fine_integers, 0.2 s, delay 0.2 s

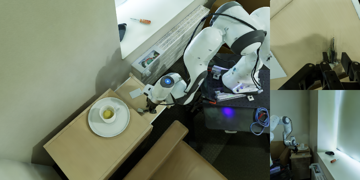R 544 205 191, 19 5 -98, -27 96 0, 30. Camera 602 620 1266, 3 -45 -89, -100 -8 0
54351,20484,19085,-4078,29122,384,2952

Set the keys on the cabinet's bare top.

54678,20620,17479,-4009,29100,385,3013
